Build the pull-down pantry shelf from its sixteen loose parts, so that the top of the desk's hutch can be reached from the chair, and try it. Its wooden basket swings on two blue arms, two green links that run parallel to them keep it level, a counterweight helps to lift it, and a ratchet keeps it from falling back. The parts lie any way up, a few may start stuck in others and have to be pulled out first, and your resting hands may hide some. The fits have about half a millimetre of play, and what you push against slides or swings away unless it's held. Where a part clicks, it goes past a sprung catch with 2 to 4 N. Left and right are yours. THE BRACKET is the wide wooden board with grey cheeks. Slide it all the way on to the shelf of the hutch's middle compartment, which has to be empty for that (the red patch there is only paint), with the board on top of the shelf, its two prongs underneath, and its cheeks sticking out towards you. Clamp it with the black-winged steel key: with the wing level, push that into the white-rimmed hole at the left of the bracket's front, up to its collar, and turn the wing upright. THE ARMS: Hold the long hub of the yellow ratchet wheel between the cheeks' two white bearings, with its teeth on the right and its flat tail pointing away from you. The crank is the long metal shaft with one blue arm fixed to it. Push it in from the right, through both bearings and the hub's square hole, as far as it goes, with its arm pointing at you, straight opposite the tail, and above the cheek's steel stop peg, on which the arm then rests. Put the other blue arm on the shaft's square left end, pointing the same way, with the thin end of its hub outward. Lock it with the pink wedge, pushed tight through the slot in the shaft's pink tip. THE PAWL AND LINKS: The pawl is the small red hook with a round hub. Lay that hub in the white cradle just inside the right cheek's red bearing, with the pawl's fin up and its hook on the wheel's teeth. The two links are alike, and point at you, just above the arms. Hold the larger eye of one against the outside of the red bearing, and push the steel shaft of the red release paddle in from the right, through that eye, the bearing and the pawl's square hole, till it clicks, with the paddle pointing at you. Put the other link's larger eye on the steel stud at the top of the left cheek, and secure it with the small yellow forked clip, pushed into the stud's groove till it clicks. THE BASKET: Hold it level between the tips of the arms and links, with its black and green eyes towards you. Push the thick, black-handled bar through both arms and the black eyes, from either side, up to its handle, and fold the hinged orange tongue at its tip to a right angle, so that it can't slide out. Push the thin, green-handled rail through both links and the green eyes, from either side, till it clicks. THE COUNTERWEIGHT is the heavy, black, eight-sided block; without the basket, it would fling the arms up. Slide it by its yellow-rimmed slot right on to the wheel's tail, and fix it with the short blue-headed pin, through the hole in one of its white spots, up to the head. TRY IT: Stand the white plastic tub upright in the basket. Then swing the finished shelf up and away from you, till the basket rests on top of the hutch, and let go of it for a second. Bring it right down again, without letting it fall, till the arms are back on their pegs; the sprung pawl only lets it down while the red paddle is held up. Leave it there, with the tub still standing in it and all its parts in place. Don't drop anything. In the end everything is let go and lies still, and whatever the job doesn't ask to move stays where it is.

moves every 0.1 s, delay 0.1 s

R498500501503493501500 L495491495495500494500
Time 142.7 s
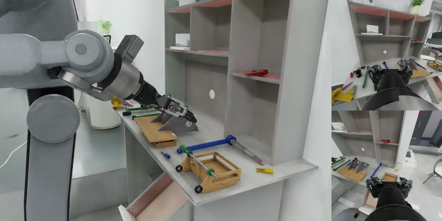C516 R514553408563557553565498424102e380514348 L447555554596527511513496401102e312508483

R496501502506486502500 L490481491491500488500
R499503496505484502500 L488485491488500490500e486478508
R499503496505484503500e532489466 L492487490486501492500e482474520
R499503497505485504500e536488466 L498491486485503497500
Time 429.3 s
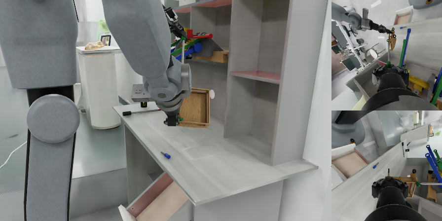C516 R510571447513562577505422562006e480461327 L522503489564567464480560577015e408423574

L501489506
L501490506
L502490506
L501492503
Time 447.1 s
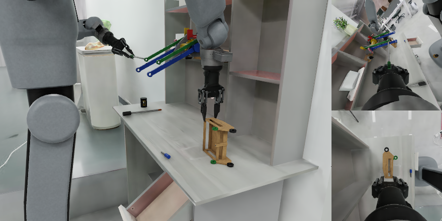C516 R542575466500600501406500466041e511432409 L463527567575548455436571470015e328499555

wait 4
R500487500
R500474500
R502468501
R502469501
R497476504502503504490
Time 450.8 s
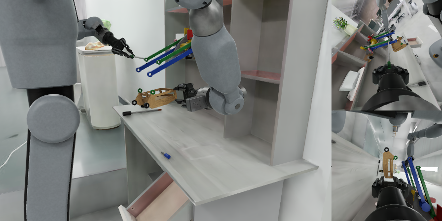C516 R508557496455509589488401504041e516475383 L463527567575548455436571470015e328499555

R494495509505507511490
R504490509503504506490
R512487509502502503490
R519483510
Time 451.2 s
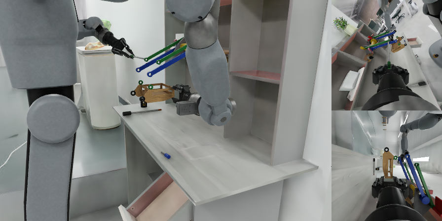C516 R508554500460501592499400500041e515479382 L463527567575548455436571470015e328499555

R521482510
R514488506
R506494503
hold
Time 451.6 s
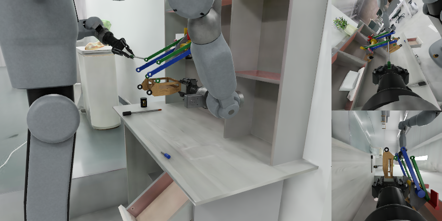C516 R514550502461500592499400500041e516478384 L463527567575548455436571470015e328499555

hold
R499499500499500501490
R499499500498500502490
R499497499
R500495499
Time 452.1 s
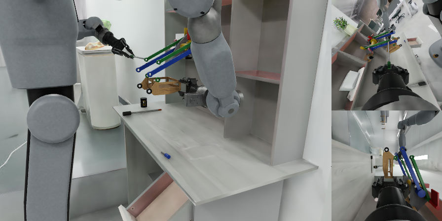C516 R514549502461501592500400501041e516477384 L463527567575548455436571470015e328499555

R500495499
R499494499
R499494499e502490502
R500494499e502489504
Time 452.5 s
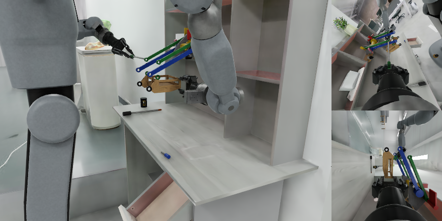C516 R514547502461501592501400501041e516475383 L463527567575548455436571470015e328499555

R499495499
R499495500
R500494500
R500494499
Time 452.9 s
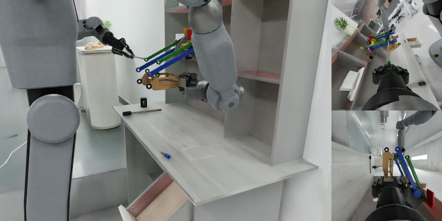C516 R514544502461501592501400501041e516472383 L463527567575548455436571470015e328499555

R500494499
R499495499
R500495499e501490503
R500494499e501489503
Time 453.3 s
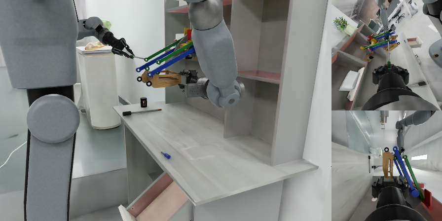C516 R514542502461501592501400501041e517470383 L463527567575548455436571470015e328499555

R499494499
R499494499
R500495499
R500495499
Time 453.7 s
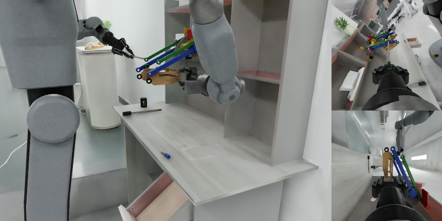C516 R514539502461501592501400501041e517467383 L463527567575548455436571470015e328499555

R500495499
R500494499e501490503
R500494499e501489503
R499495500
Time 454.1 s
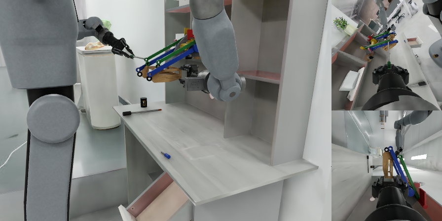C516 R514536502461501592501400501041e517464383 L463527567575548455436571470015e328499555

R499495500
R499494499
R500494499
R500494499
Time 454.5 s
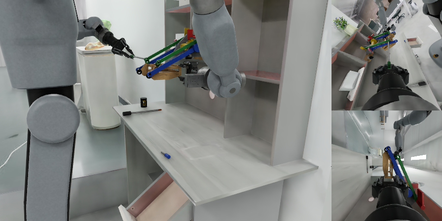C516 R514534503461501592501400501041e517462383 L463527567575548455436571470015e328499555

R499495499
R500497499e500492503
Re501494504
hold
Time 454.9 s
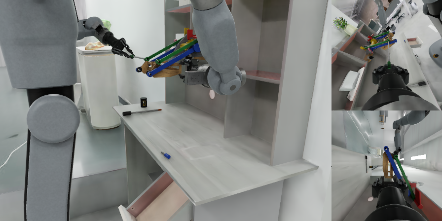C516 R514532502461501592501400501041e517460383 L463527567575548455436571470015e328499555

hold
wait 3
R499501500 L502502500
L504504500500501500490
R500501500499499501490 L504504500
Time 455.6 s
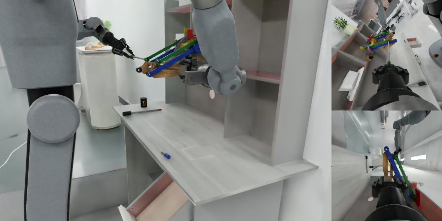C516 R514533502461501592500400501041e517460384 L463528566575548455436571471015e328499555

L502502501
hold
hold
hold
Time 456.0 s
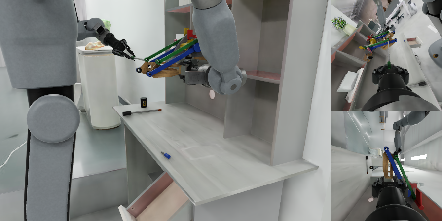C516 R514533502460502592501400502041e517460384 L464528566575548454436571471015e328499556

hold
L501499499
L502499498
L502499497
L501500496
L502500494
L503500493
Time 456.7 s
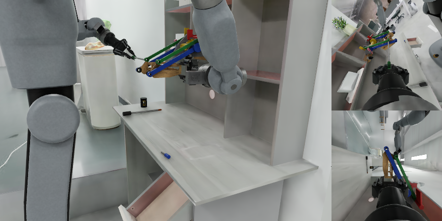C516 R514533502460502592501400502041e517460384 L465528565575548455436571471015e328499556

L502500493
L502500493
L503499491
L502500492e503507498
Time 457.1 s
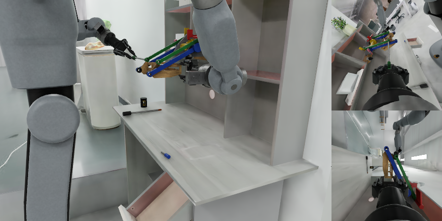C516 R514533502460502592501400502041e517460384 L466528563575548455436571471015e328499556

L502500493e503508498
L503500493
L502500493
L502500493
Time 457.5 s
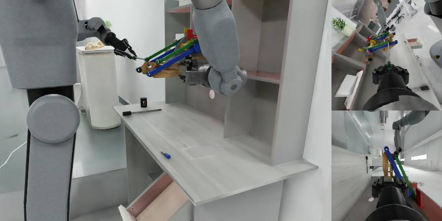C516 R514533502460502592501400502041e517460384 L467528561575548454436571471015e329501555

L503500493
L502500493
L502500493
L503500493
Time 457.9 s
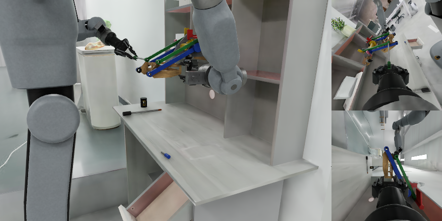C516 R514533502460502592501400502041e517460384 L468528558575548454436571471015e329501555

L502500493
L502500493
L503500493
L502500493
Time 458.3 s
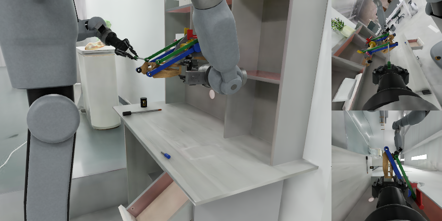C516 R514533502460502592501400502041e517460384 L469528555575548454436571471015e329501555

L502500493
L503500493
L502500493
L502500493
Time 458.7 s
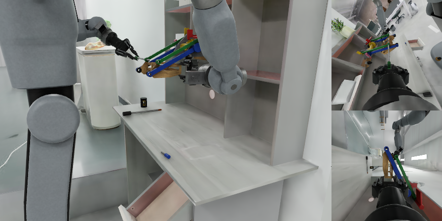C516 R514533502460502592501400502041e517460384 L470528553575548454436571471015e329501555

L502500493
L502500493
L502500493
L503500493
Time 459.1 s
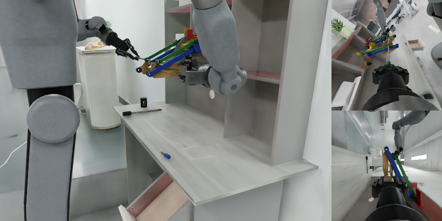C516 R514533502460502592501400502041e517460384 L471528551575548454436571471015e329501555

L502500493
L502500493
L503500493
L503500493
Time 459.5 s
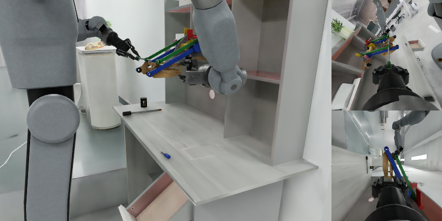C516 R514533502460502592501400502041e517460384 L472528548575548454436571471015e329501555

L502500493
L502500493
L502500494
L502500493
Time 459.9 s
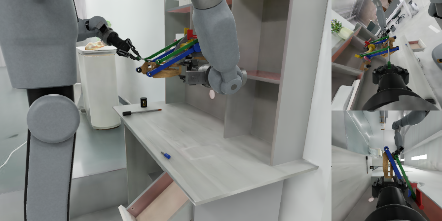C516 R514533502460502592501400502041e517460384 L473528546575548454436571471015e329501555

L503500493
L503500493
L502500493
L503500493
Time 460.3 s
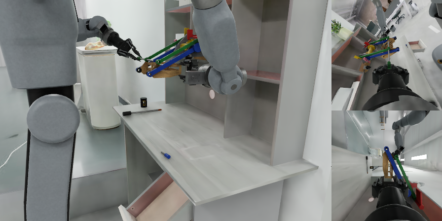C516 R514533502460502592501400502041e517460384 L474528543575548454436571471015e330501555

L502500494
L502500494
L503500491
L503499490
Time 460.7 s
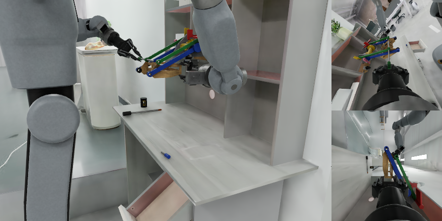C516 R514533502460502592501400502041e517460384 L475528542575548455436571471015e330501556

L502499491
L502500492
L502500493
L502499491
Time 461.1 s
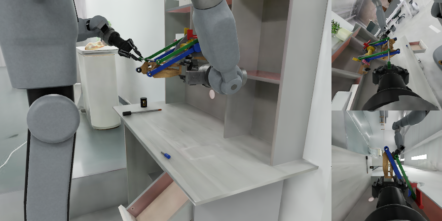C516 R514533502460502592501400502041e517460384 L476528539575548455436571471015e330501556

L503499492
L502500492
L502500493
L502500493
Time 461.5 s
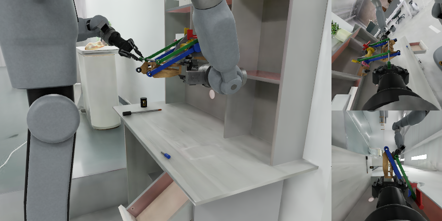C516 R514533502460502592501400502041e517460384 L477528536575548455436571471015e331501557

L502500493
L502500493
L503500492
L502499493
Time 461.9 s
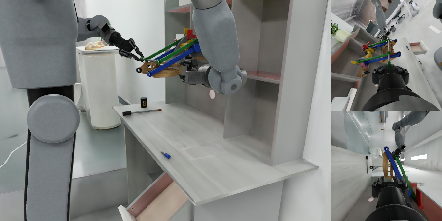C516 R514533502460502592501400502041e517460384 L478528534575549455436571471015e331501558

L502499492
R498499501 L500500500
R498499501 L500500500500500500490
hold
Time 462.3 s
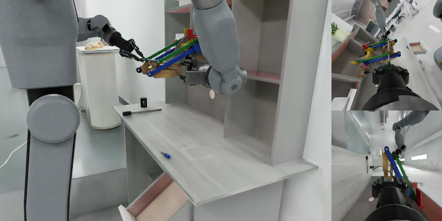C516 R514533502460502592501400502041e517460384 L479528534575549455436571471015e332500558

hold
hold
hold
R499499501
R500500501
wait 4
L498499501502497501490
L495498502504495502490
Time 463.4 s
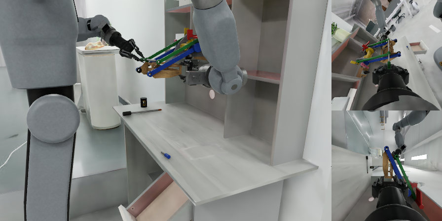C516 R514533502460502592501400502041e517460384 L478528534575549456436571471015e332500558

L496497501503496502490
L498499498
L500500497
L501500495
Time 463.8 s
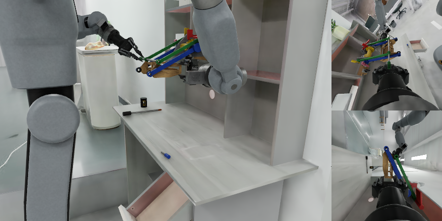C516 R514533503460501592501400502041e517460384 L477527535576552461436571470015e330501557

L502500492
L502500492
L502499491
R498499501 L503498488
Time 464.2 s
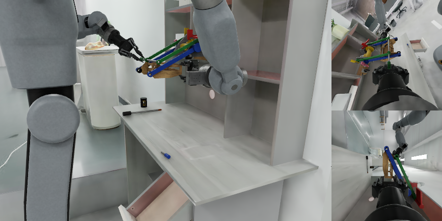C516 R514533502460502592501400503041e517460384 L478528534576553462436570470015e331500557

R498498501 L500500500500500500490
R499499501 L500500500
R499499501
hold
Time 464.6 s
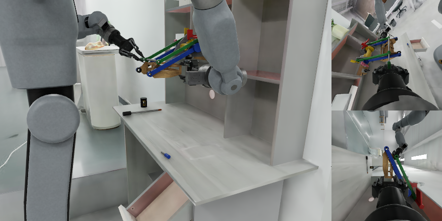C516 R514533502460502592502400502041e517460384 L478528534576553462436571470015e331500558

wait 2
L497499501502497501490
L494497502505494502490
L496497499504496501490
L499498496
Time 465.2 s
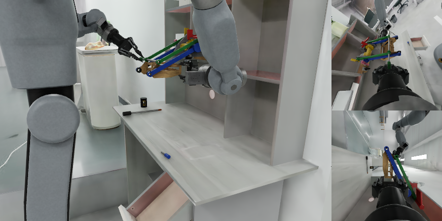C516 R514533502460501592502400502041e517460384 L477528535577556468436571470015e330500557

L501500494
L503500491
L503499489
L503499489
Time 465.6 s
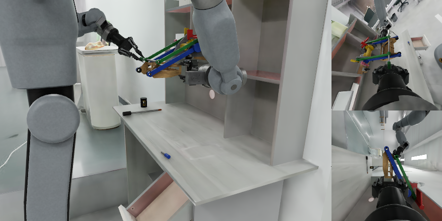C516 R514533502460502592501400502041e517460384 L478528533577556470436571469015e331500557

L503498488
L504498487
L503499488
L503499489
